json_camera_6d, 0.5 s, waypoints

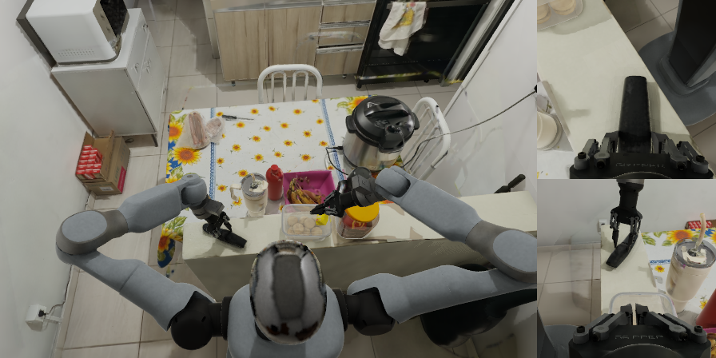R 150 115 1123, -73 34 60, 2 -86 51, 5. L -158 219 1267, 32 61 73, -44 78 -45, 43. Camera 1229, -2 -51 -86
{"right": {"position": [0.150, 0.115, 1.123], "rotation": [-0.685, -0.383, -0.620, 0.019, -0.860, 0.511], "gripper": 0.005}, "left": {"position": [-0.158, 0.219, 1.267], "rotation": [0.836, 0.174, -0.520, -0.442, 0.775, -0.451], "gripper": 0.043}}

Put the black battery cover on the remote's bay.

{"right": {"position": [0.151, 0.115, 1.123], "rotation": [-0.685, -0.384, -0.620, 0.020, -0.860, 0.510], "gripper": 0.004}, "left": {"position": [-0.158, 0.220, 1.269], "rotation": [0.837, 0.173, -0.519, -0.441, 0.774, -0.453], "gripper": 0.035}}
